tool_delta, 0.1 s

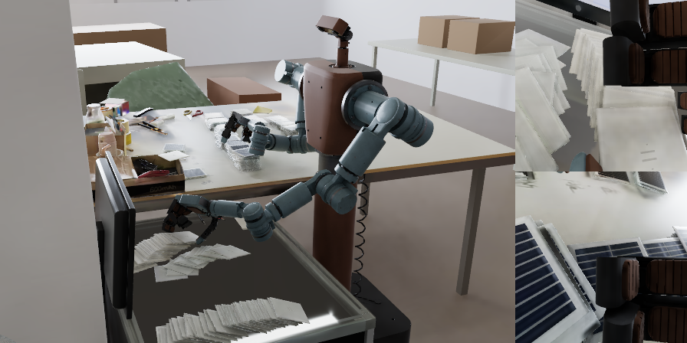R -116 682 2260, -53 83 -17, -16 -29 -94, 145, tips -79 -43 124, -125 -204 91, -100 -217 86, -14 -81 62, 5 -92 52. L -228 811 1618, -27 83 -49, -93 -10 35, 98, tips -76 63 115, -100 177 110, -73 183 109, -12 83 61, 8 92 53. Camera 838, 0 34 94, 100 0 0

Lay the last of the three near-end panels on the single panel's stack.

R500500500500500500499m500500500l500500500 L499502501500500500496i501497501m501498501r500500500l500500500
